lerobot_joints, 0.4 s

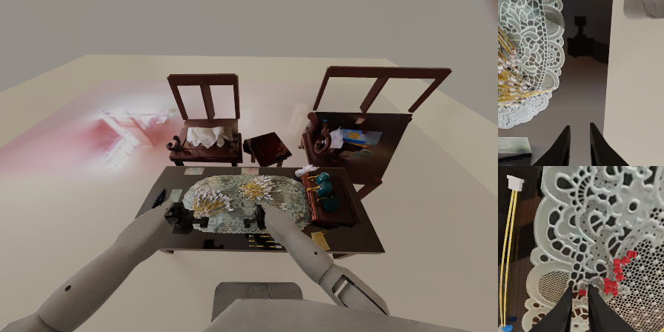R joints -11 -12 42 76 69 -22 77, 448 -18 15, 0 -1 -100, 97 26 -1, 14. L joints -8 53 -20 -111 -41 27 80, 377 337 174, -1 0 -100, -100 2 1, 17. Torso joints -415. Base. Camera 158 59 914, 63 0 -78, 1 -100 0
{"right_j1.pos": -11.2, "right_j2.pos": -11.6, "right_j3.pos": 42.0, "right_j4.pos": 76.3, "right_j5.pos": 69.4, "right_j6.pos": -22.0, "right_j7.pos": 76.9, "right_grip.pos": 16, "left_j1.pos": -7.9, "left_j2.pos": 52.6, "left_j3.pos": -19.9, "left_j4.pos": -111.0, "left_j5.pos": -41.4, "left_j6.pos": 27.3, "left_j7.pos": 80.3, "left_grip.pos": 19, "t1.pos": -415.0, "forward.pos": 0.0, "left.pos": 0.0, "turn_left.pos": 0.0}

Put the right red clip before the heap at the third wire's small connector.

{"right_j1.pos": -11.2, "right_j2.pos": -11.5, "right_j3.pos": 42.0, "right_j4.pos": 75.8, "right_j5.pos": 69.3, "right_j6.pos": -21.8, "right_j7.pos": 76.7, "right_grip.pos": 0, "left_j1.pos": -7.9, "left_j2.pos": 52.6, "left_j3.pos": -19.9, "left_j4.pos": -111.0, "left_j5.pos": -41.4, "left_j6.pos": 27.3, "left_j7.pos": 80.3, "left_grip.pos": 20, "t1.pos": -415.0, "forward.pos": -0.1, "left.pos": -0.1, "turn_left.pos": 0.0}
